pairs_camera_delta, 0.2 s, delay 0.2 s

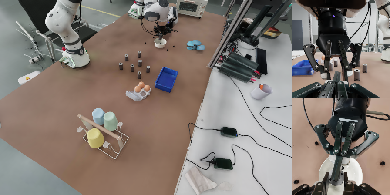R 135 -579 1218, 7 13 99, 96 27 -10, 30. L 142 -599 1209, -48 67 -56, -87 -42 25, 0. Camera 769, 6 -58 -82

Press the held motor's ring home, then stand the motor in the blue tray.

R: position x=+7 y=-14 z=-11 rotation rx=+0.9 ry=+1.3 rz=-0.5 grip=-30 | L: position x=+2 y=+10 z=+27 rotation rx=+3.4 ry=+0.6 rz=-0.7 grip=+1
